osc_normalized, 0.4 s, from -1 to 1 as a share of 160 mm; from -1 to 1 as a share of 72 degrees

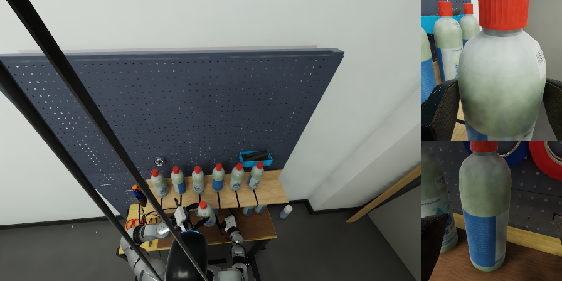R 333 -124 150, 88 46 -8, 46 -89 0, 81. L 216 -32 467, 45 -89 9, -89 -45 2, 58. Camera -41 -61 1145, 70 2 -72, 4 -100 1

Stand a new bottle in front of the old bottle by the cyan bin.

[0.004, 0.022, -0.029, 0.000, 0.000, 0.005, -1.00, 0.363, 0.100, 0.016, 0.075, 0.011, 0.287, 0.57]
